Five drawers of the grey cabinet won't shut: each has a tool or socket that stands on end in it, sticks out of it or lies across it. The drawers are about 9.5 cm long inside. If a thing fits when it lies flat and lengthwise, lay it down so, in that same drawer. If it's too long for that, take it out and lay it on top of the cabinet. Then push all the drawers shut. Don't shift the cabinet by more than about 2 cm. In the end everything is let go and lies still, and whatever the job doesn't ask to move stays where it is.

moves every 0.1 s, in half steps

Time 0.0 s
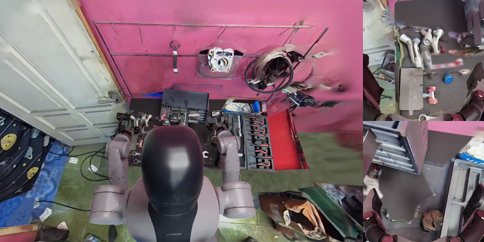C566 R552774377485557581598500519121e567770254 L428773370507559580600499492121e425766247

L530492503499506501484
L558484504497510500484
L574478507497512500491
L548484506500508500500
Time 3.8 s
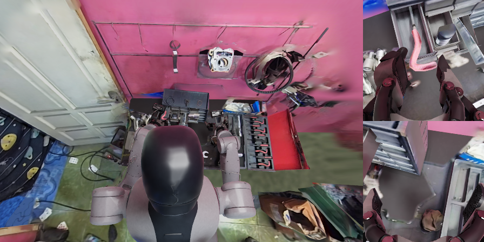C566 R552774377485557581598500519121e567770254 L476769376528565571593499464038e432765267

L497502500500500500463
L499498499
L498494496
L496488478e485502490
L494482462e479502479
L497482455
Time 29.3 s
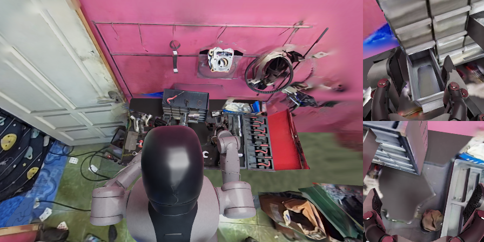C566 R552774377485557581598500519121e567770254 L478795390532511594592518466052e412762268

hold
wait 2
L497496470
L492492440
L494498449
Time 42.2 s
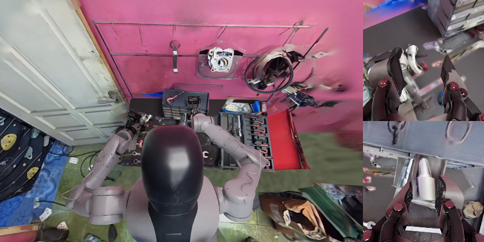C566 R521768383488579560599507510034e589743304 L443785381542547577588499452050e384747259

R500504503500500500514
R499502499500500500512
hold
hold
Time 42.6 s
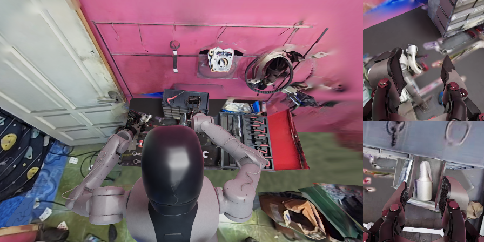C566 R521768383488579560599507510047e589744303 L443785381542547577588499452050e384747259

hold
R498488487515500498500
R496474475530500497500
R495476461534498495500
R496478459532498494500
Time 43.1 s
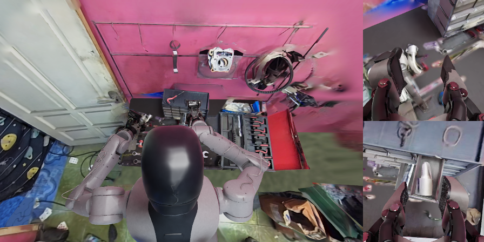C566 R521762380491564576599502510047e591746299 L443785381542547577588499452050e384747259

R496492472517498496500
R495504488e495516485
Re495508493
hold
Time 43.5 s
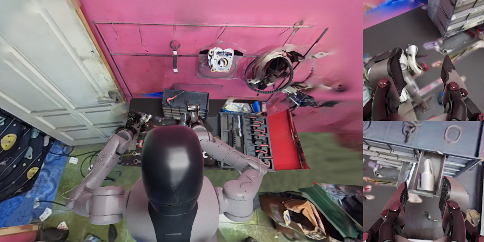C566 R520761377490561579599501511047e591749295 L443785381542547577588499452050e384747259

hold
hold
R497518476511496502476
R493536454526492504476
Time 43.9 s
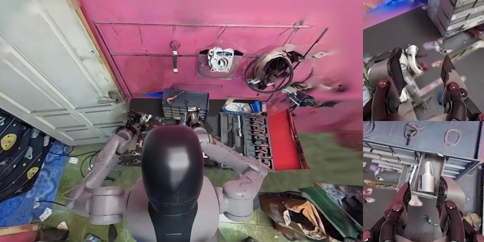C566 R519761376488553584599502513032e592751290 L443785381542547577588499452050e384747259

R494544452516494501485e503548404
R496556459514494499482e494546396
R494554471524492506484
R499568486519492503484
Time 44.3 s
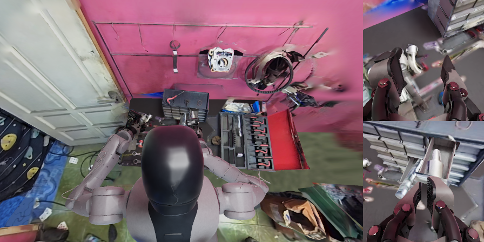C566 R517770370482538591598501519004e592759271 L443785381542547577588499452050e384747259

R508564512513496501492e481522432
R512534543506500500500e466524469
R513518557
R512498567
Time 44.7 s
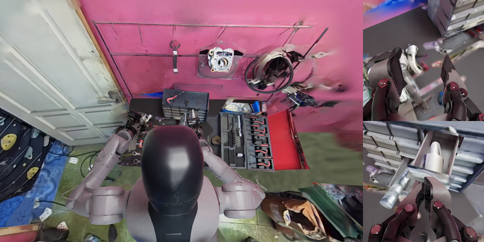C566 R519777378481535591598500521000e588762266 L443785381542547577588499452050e384747259

R510494560
R508494548
R506494527e483506507
R504496522e486506504
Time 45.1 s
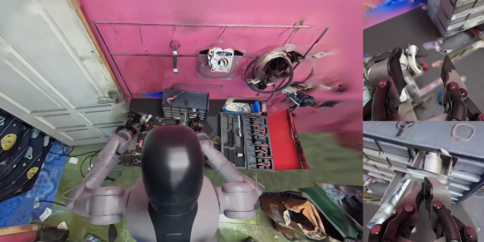C566 R520776386481535592598500520000e586763271 L443785381542547577588499452050e384747259

R504500522
R506500524
R505496521
R504496520
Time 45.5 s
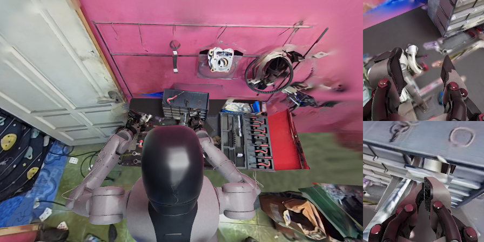C566 R521776390481535592598500520000e584763272 L443785381542547577588499452050e384747259

R502496518
R502496518
R504496517
R502496510
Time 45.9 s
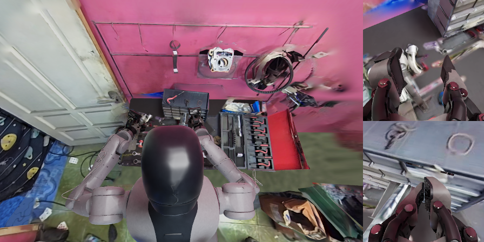C566 R521776393481535592598500520000e583763274 L443785381542547577588499452050e384747259

R502496504
R500496503
R500496503
R500496503
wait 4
R490490475499502499514
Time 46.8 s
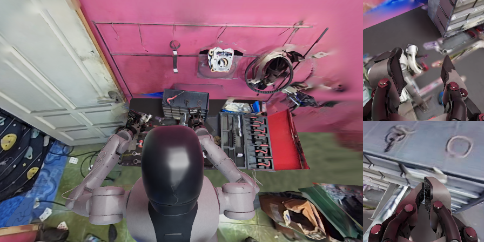C566 R522775393482535592598499519001e583763275 L443785381542547577588499452050e384747259

R480480450497504497508
R453480445491508492528
R442484457485512490523
R436478470488510492515e425520524
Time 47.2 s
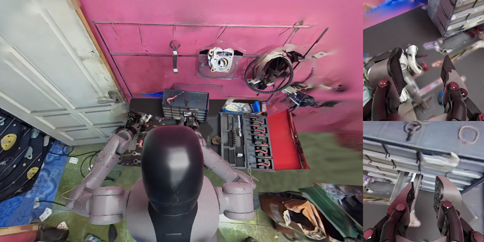C566 R515772384493542590599493511029e578764278 L443785381542547577588499452050e384747259

R451492477491506495520e425524497
R462516477490506499518
R475524480491506498511
R476520482493504496500e450514474
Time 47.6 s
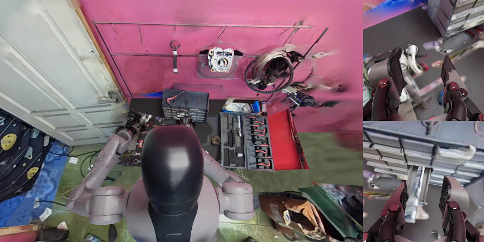C566 R509773380499546589599490506048e567767277 L443785381542547577588499452050e384747259

R481514486496504496500e447516469
R482518484494504500500
R485516487493502499500
R489514488494502497500e465508477
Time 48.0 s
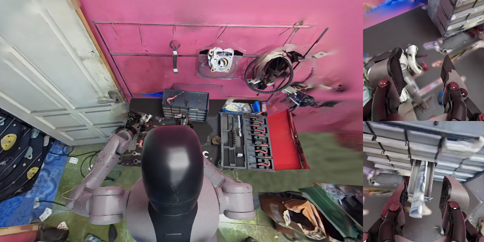C566 R507775378502549587599488504048e560769274 L443785381542547577588499452050e384747259

R487512488496502499500e457508470
R488516487494504500500
R493510493
R496506496
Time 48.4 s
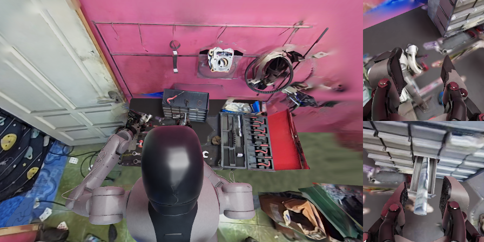C566 R505776377504550586599488502048e555770271 L443785381542547577588499452050e384747259

R498504496
R498504496
R498502496
R498502496
hold
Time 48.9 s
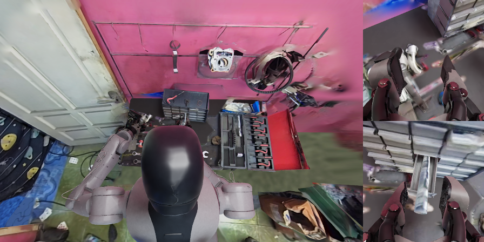C566 R505777377504551586599488502048e555770270 L443785381542547577588499452050e384747259

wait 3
R500518506
R502538510
R505550512
R508550512e484504475
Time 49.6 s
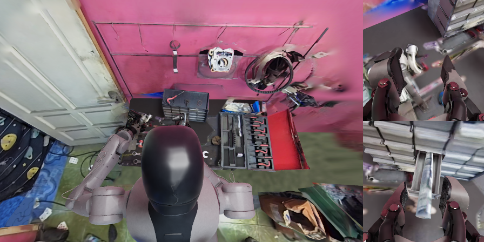C566 R505783379503550587599488503048e555770269 L443785381542547577588499452050e384747259

R506534508e480504474
R503522500
R501506501500500500460
R501504501500500500460
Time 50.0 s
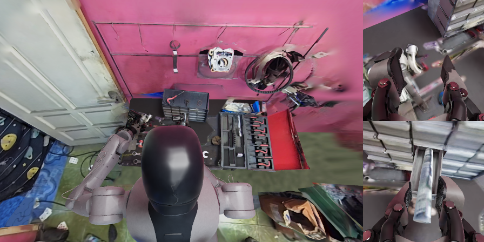C566 R505786379504550586599488503029e553771267 L443785381542547577588499452050e384747259

R501502501500500500465e491500489
R501502501500500500479e490500491
R501502501499500501479
R501502501500500500479
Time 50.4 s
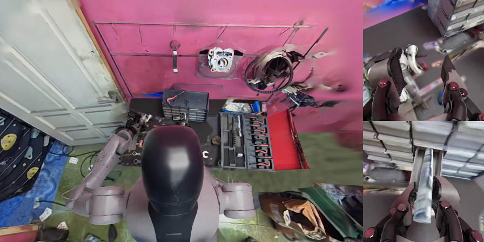C566 R505787379504550586599488503022e552771265 L443785381542547577588499452050e384747259

R501496496
R500492492
R497486473
R493482459
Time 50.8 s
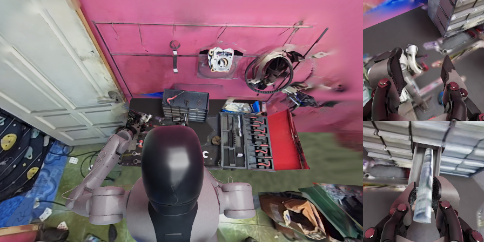C566 R505785376504551586599487503022e552771264 L443785381542547577588499452050e384747259

R492482461e489502461
R495488479e484500470
R496468483
R499442483
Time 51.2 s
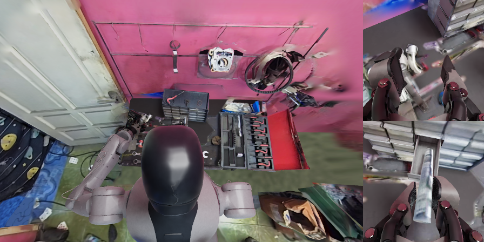C566 R505782370505552586599487503022e551771259 L443785381542547577588499452050e384747259

R495452490
R494478500
R499494501
R499494501
R499494501
R499494501
R499496501
R501496501
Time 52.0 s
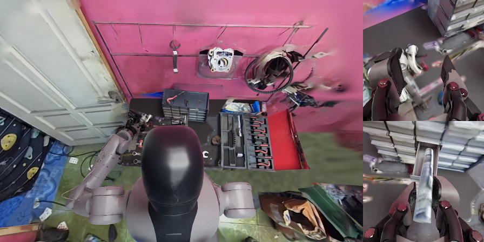C566 R504777369504551586599488503022e550771259 L443785381542547577588499452050e384747259

hold
hold
hold
hold
R510466501504486501490
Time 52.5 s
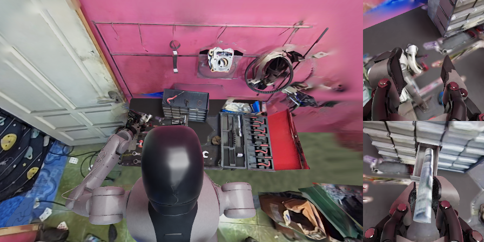C566 R504776369501551586599488506022e551771259 L443785381542547577588499452050e384747259

R519432503507470504490
R533414505512468505490
R536412505513468504490
R538422515514468502490
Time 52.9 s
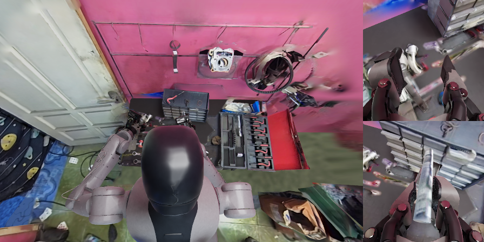C566 R507761370477545586595491530022e564770261 L443785381542547577588499452050e384747259

R543432527514468502490
R547458547511470502490
R549476562511474502490
R543492551507484501490
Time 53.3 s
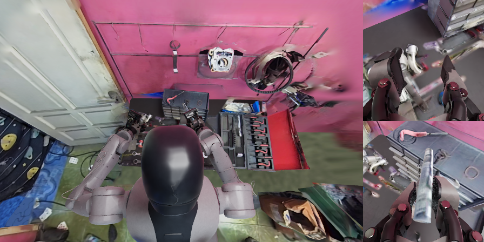C566 R513753378457537582586490550022e576767266 L443785381542547577588499452050e384747259

R541498553506484500490
R537500560507478501490
R545500564507484501490
R543500563507482501490
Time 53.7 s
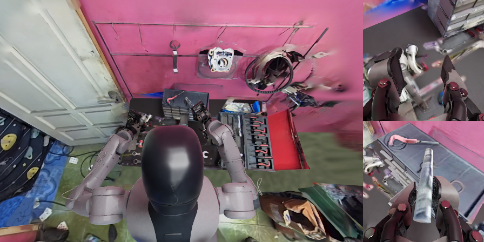C566 R518753389443532576577489563022e582764272 L443785381542547577588499452050e384747259

R539500564507478501490
R543500563506482503490
R536502553506486503490
R528506544504488501490
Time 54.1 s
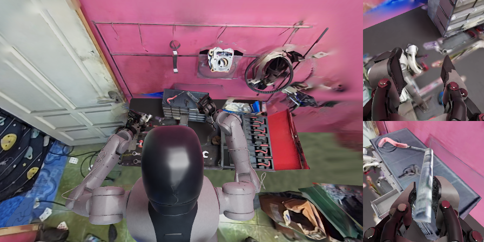C566 R524753399432528568568487572022e586760281 L443785381542547577588499452050e384747259

R523508537501490501490
R517506529501492501490
R510510519
R505514510
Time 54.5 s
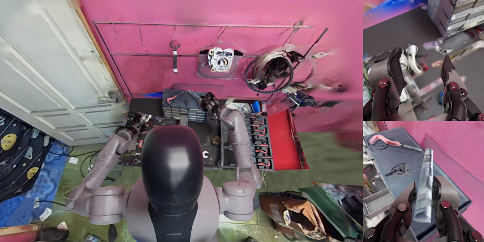C566 R527755404429526565564486575022e586758285 L443785381542547577588499452050e384747259

R500514506
R499514504
R499516504
R502514504
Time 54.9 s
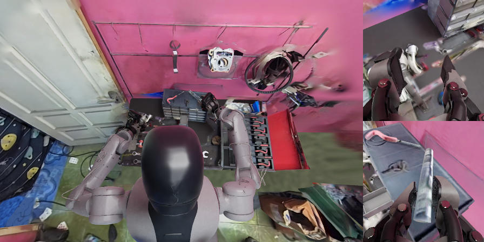C566 R527758405429526565564486575022e586758285 L443785381542547577588499452050e384747259

R500510503
R499504501500500500524
R497502500500500500524
R500502500500500500519e510494501
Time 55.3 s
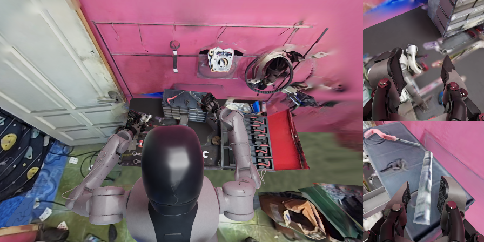C566 R527759405429526566564486575041e586758285 L443785381542547577588499452050e384747259

Re510494501
hold
hold
R502476491
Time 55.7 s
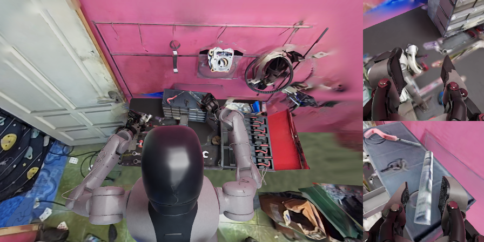C566 R527758405429526565564486575044e587758285 L443785381542547577588499452050e384747259

R505448483
R489456464499510501491
R472484448496518502491
R455504433496516502494
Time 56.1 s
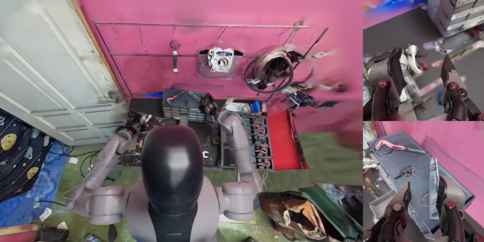C566 R525751398435527571571488569037e587760279 L443785381542547577588499452050e384747259

R454510435497516503490
R454516435495518503490
R454520440493516505494
R456534447495516503491
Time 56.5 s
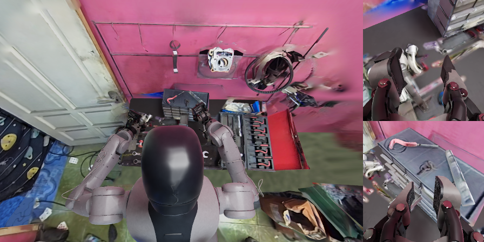C566 R518754387446528579581490558026e582765268 L443785381542547577588499452050e384747259

R461550454495518503492
R462550458493514505495
R468556466493514505492
R473564473496516504492
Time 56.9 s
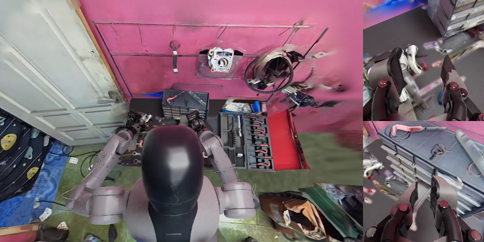C566 R513763381456529585588493547016e576768259 L443785381542547577588499452050e384747259

R471574472495516503495
R480552480493508502500
R479550481495508503495
R481560483497516503495
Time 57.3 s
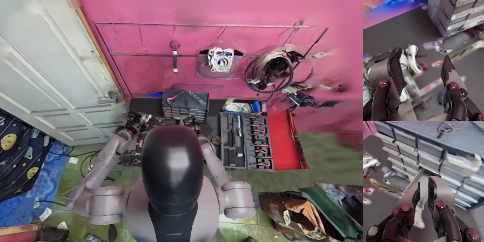C566 R510774378465530589592495538009e571769253 L443785381542547577588499452050e384747259

R470580473492516503500
R478552480493510502500
R481548483496510502494
R482558481497516503494
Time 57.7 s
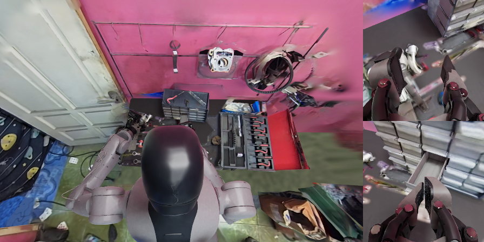C566 R507785375474532591596497528000e564770249 L443785381542547577588499452050e384747259

R476568476495514503500
R478554491495510503500
R486544506496510502500
R496524537497506500500
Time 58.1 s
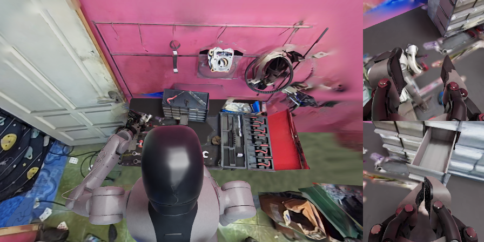C566 R504796374481535592598500520000e558770248 L443785381542547577588499452050e384747259

R501506559
R507496544
R508496539
R505500542
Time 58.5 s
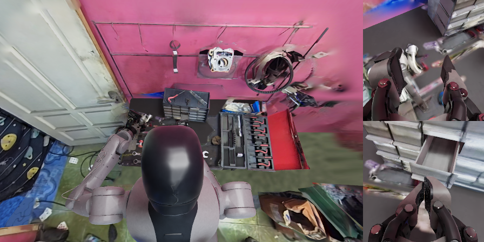C566 R504796383481535592598500520000e555771255 L443785381542547577588499452050e384747259

R510498546
R507498528
R504500522
R504500522
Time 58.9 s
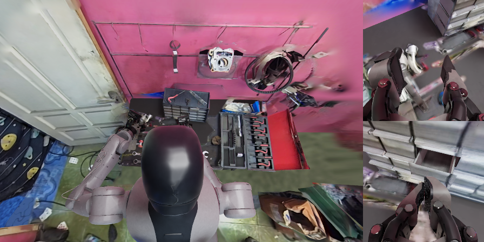C566 R505796389481535592598500520000e554771260 L443785381542547577588499452050e384747259

R504500522
R504500520
R504500517
R504500517
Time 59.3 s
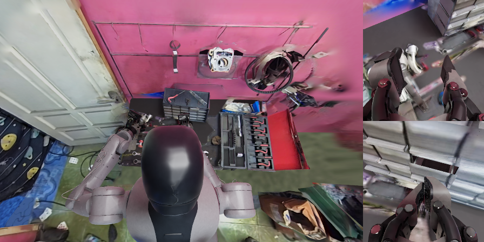C566 R506796393481535592598500520000e554771263 L443785381542547577588499452050e384747259

R504500517
R505500515
R503500508
R502500504
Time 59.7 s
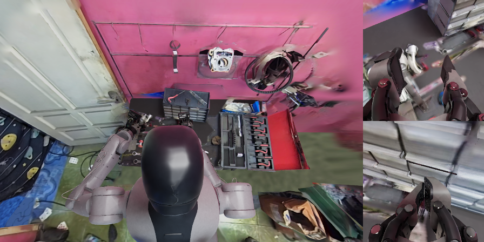C566 R506796395481535592598500520000e554771265 L443785381542547577588499452050e384747259

hold
hold
R501492474500500500514
R501486448500498500507
R510486431492494500539
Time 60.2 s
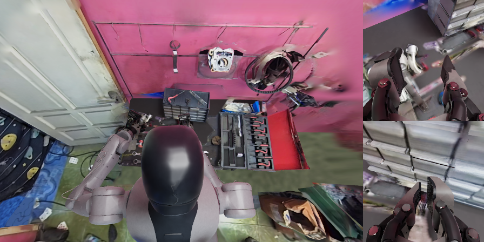C566 R507793389480536591598500521013e555771261 L443785381542547577588499452050e384747259

R520488435486494498535
R523482448489494498524
R514490469493496499507
R514494475494498500539
